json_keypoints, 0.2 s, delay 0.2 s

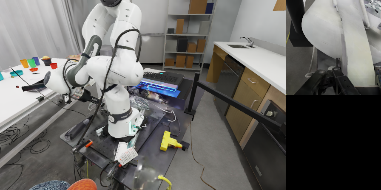R 83 240 84, 65 -17 -74, -6 -98 17, 45. Camera -395 -387 588, 73 45 -51, 53 -85 0
{"arm": {"points": [4.7, 260.4, 172.8, 85.2, 272.0, 78.8, 81.2, 208.5, 89.8]}}

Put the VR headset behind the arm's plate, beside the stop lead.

{"arm": {"points": [7.9, 265.3, 162.7, 89.7, 257.1, 74.5, 87.5, 233.0, 78.0]}}
